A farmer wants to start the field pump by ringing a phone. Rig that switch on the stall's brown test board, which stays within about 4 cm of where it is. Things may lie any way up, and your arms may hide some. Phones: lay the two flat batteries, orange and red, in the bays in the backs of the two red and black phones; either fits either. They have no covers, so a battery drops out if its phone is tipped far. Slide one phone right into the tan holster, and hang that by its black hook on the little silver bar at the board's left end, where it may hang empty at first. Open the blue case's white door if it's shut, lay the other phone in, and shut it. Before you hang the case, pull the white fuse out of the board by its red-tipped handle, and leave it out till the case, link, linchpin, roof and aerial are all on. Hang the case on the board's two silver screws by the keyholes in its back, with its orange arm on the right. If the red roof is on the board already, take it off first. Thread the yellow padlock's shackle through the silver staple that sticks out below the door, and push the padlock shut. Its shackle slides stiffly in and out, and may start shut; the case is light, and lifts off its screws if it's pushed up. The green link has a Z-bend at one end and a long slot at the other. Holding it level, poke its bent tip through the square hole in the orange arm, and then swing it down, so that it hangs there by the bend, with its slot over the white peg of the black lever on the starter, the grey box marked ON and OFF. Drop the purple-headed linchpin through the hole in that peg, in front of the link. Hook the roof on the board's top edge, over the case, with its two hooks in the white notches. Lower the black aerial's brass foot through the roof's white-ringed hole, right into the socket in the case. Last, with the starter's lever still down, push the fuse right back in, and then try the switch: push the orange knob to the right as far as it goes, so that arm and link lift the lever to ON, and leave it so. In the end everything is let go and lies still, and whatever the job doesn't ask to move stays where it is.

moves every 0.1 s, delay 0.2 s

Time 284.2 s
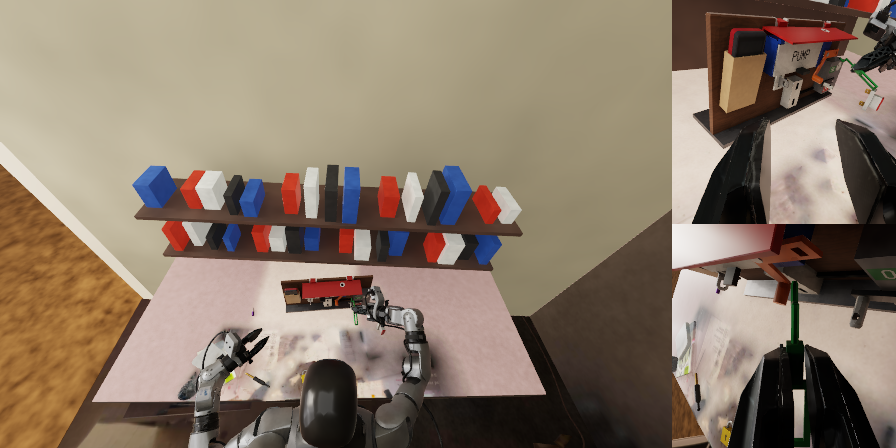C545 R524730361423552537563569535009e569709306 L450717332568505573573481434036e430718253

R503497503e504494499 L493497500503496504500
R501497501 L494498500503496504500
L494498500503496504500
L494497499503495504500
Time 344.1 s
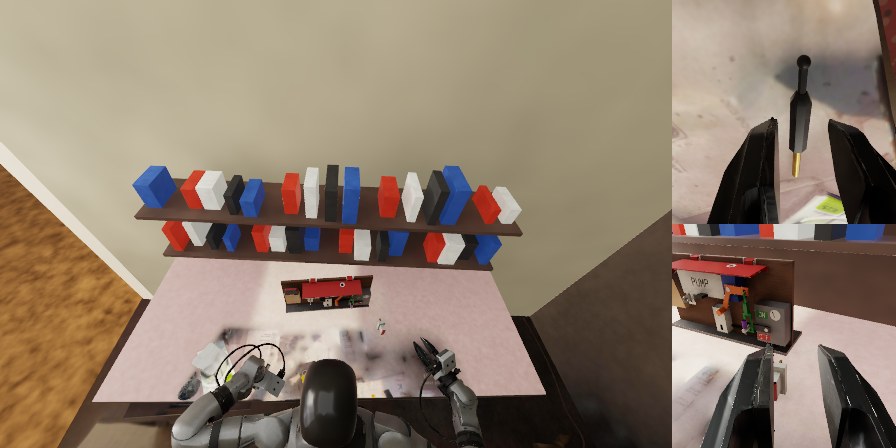C545 R573713328450504586587501550024e584698244 L445755305492600504459500409027e425690267

L498504502
L498505502
L499505501
L499505501
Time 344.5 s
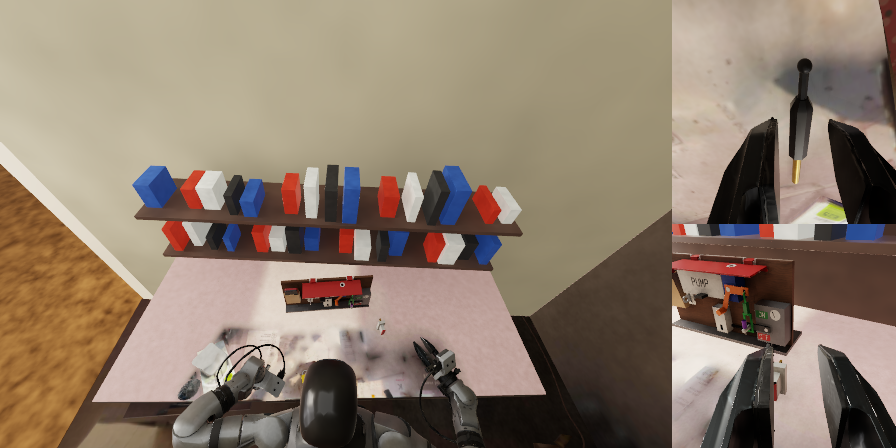C545 R573713328450504586587501550024e584698244 L445756305492600504459500409027e425690268

L499504502
L499502502
L499500502
hold
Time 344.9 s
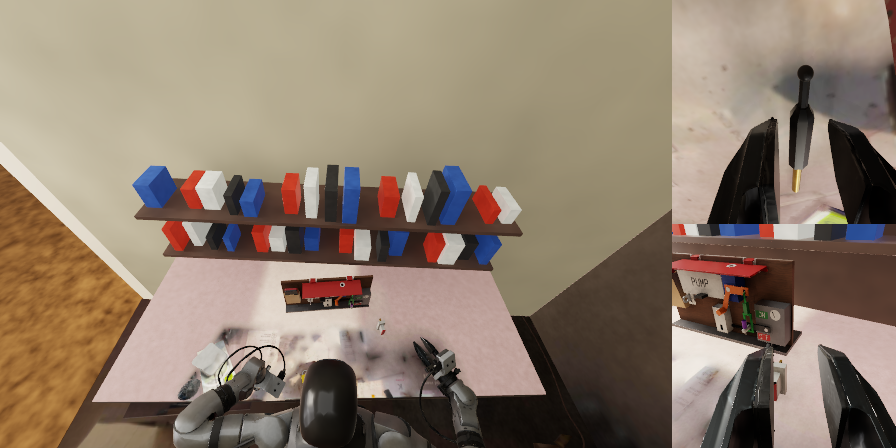C545 R573713328450504586587501550024e584698244 L445758305492600504459500409027e425690269

hold
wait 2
L499500501501500501472
L499500501501500501472
L500500500500500500487
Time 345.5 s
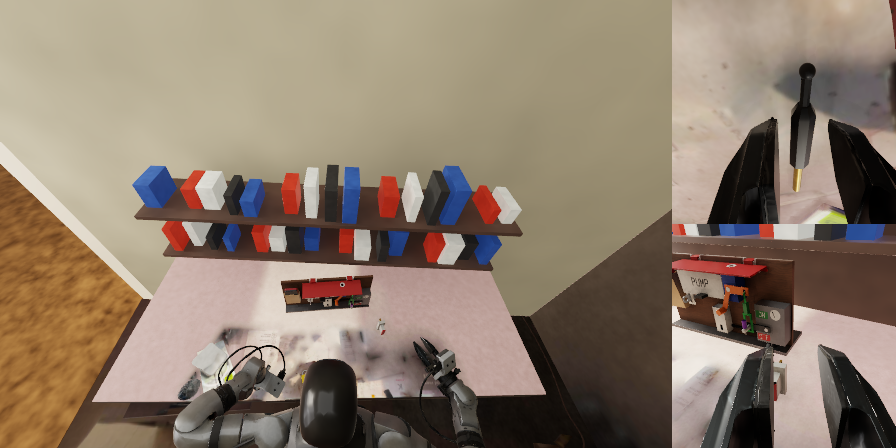C545 R573713328450504586587501550024e584698244 L445758305492600504460501409013e425690269

L501500499500500500489
L501500499500500499489
L501500500500500500489
hold
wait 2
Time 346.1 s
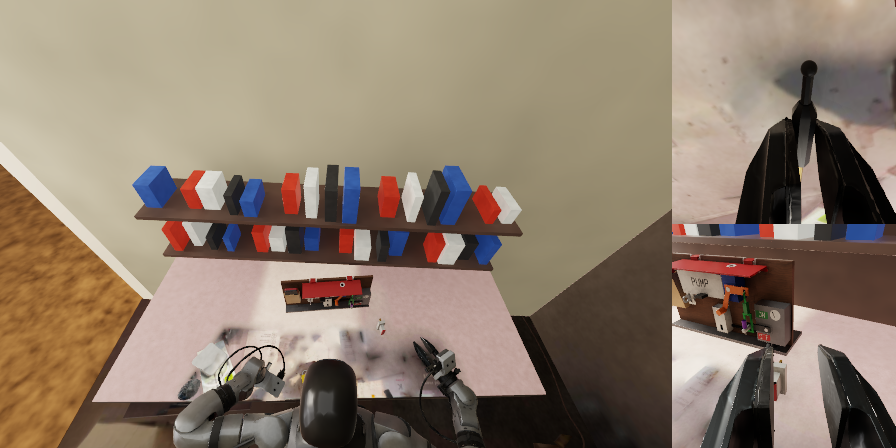C545 R573713328450504586587501550024e584698244 L445758306491599505460501409011e425690269

hold
Le498513493
Le497527487
L500503495e498537484
L500508487494501500490e501538486
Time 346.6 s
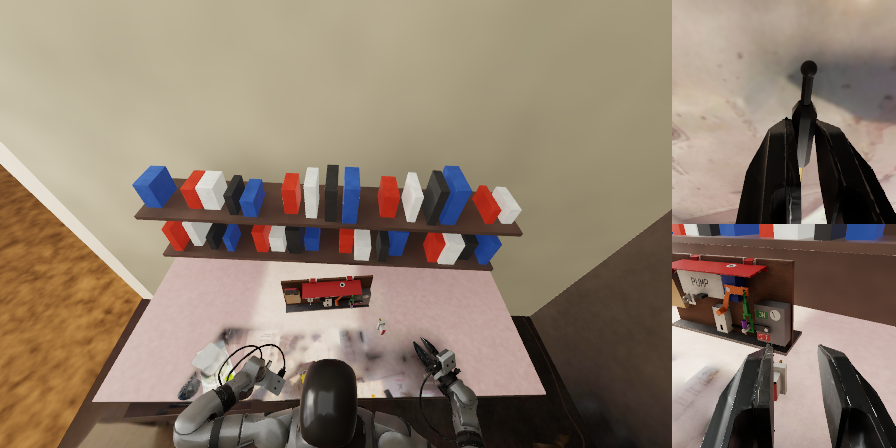C545 R573713328450504586587501550024e584698244 L445756309492599511461507408011e425693267

L500506490495501500490
L500505493496501500490
L501502498
L502501501
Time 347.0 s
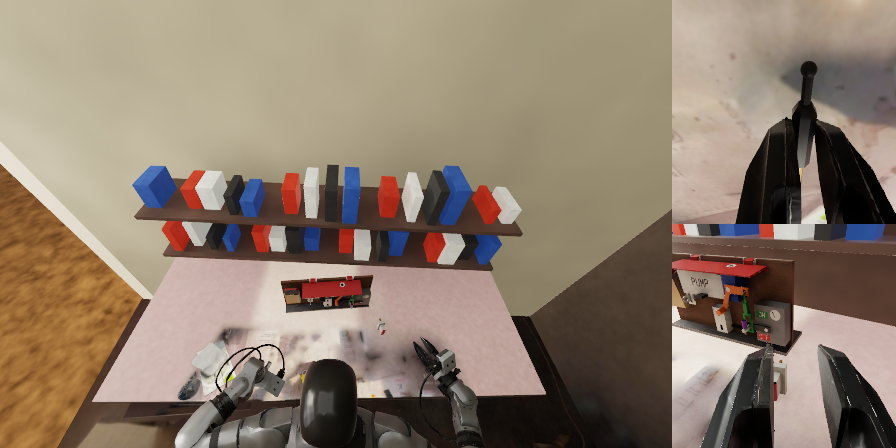C545 R573713328450504586587501550024e584698244 L444758306492599506460502408011e424701264

hold
hold
L502494501
L502488501
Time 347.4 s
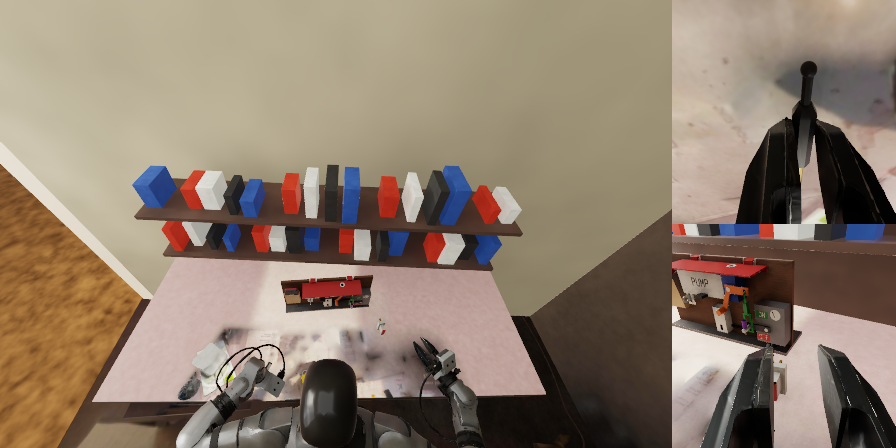C545 R573713328450504586587501550024e584698244 L444758306491600505460501408011e424703264

L503483503502499498490
L505481504502500497490e499489500
L505481503e499486501
L505482504
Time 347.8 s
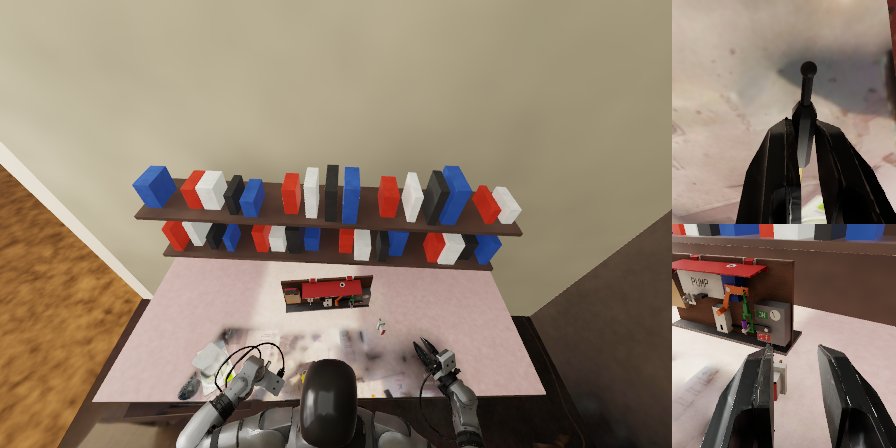C545 R573713328450504586587501550024e584698244 L444755306492600504461501408011e424703263

L509485509504498495490
L512489509503498493490
L515491511503498492490e499489508
L515493511503498492490e500486509
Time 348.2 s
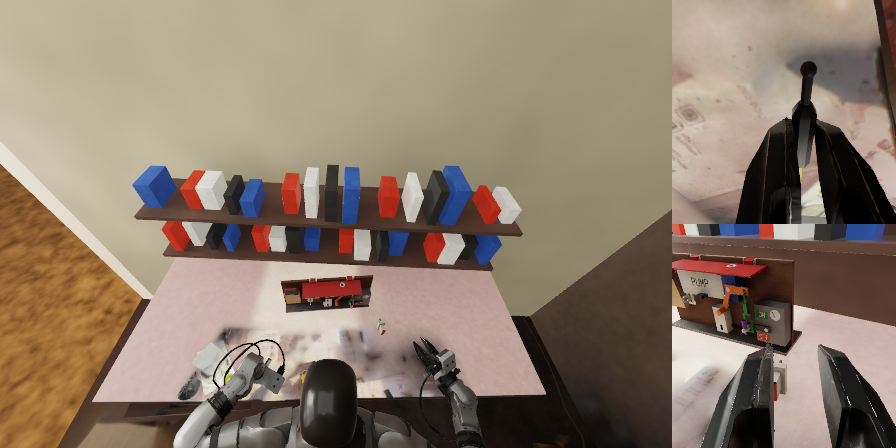C545 R573713328450504586587501550024e584698244 L447749307496600506461504408011e424699264

L515493511503497492490
L512492511504496493490
L512493510503496493490
L513493511503497492490
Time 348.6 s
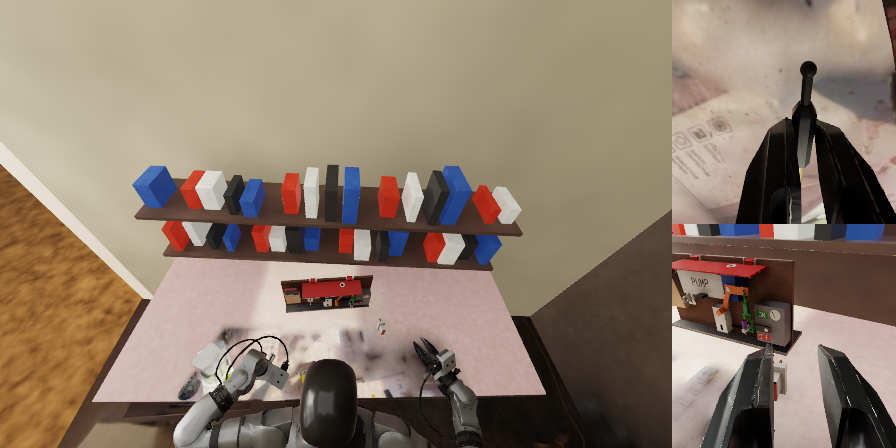C545 R573713328450504586587501550024e584698244 L452748309503600506462507408011e424696267

L514493512503497491490
L514494511503496491490
L514493510503496491490
L512494508502497493490
